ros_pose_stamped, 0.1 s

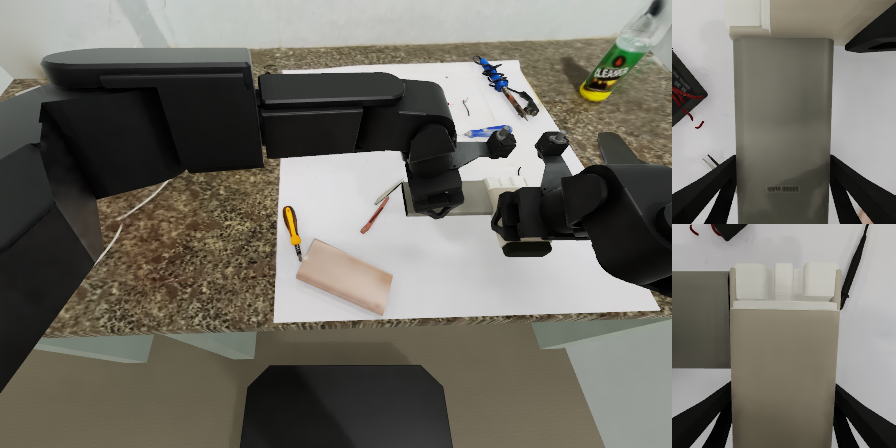R 451 -260 81, 34 0 -94, 1 -100 0, 70. L 502 -135 84, 1 -34 -94, -100 -3 0, 67. Base. Camera 219 26 486, 50 0 -87, 0 -100 0
right_pose: {position: {x: 0.4506, y: -0.2599, z: 0.0812}, orientation: {x: 0.985, y: 0.004, z: 0.170, w: 0.001}}
right_gripper: {position: 0.0701}
left_pose: {position: {x: 0.5018, y: -0.1349, z: 0.0837}, orientation: {x: 0.707, y: -0.686, z: 0.122, w: 0.121}}
left_gripper: {position: 0.0671}
base: {forward: 0.0000, left: 0.0000, turn_left: 0.000}

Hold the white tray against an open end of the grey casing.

right_pose: {position: {x: 0.4465, y: -0.2584, z: 0.0821}, orientation: {x: 0.986, y: 0.009, z: 0.169, w: -0.003}}
right_gripper: {position: 0.0544}
left_pose: {position: {x: 0.5017, y: -0.1352, z: 0.0838}, orientation: {x: 0.707, y: -0.686, z: 0.123, w: 0.121}}
left_gripper: {position: 0.0515}
